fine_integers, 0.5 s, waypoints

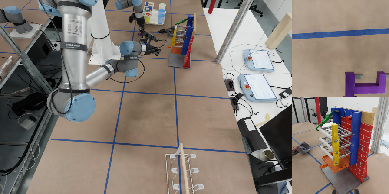R 440 -236 276, 58 65 -50, 74 -67 0, 32. L 309 272 59, 18 -1 -98, 7 100 0, 14. Camera 403 -1124 972, -2 58 -82, 100 6 1
44028,-23555,27603,-22056,-9806,-12733,3159,30879,27198,5867,970,29610,-102,1396

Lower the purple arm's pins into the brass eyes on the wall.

44024,-23549,27612,-21988,-9728,-12793,3200,41993,24012,10632,-4167,25291,-2460,7
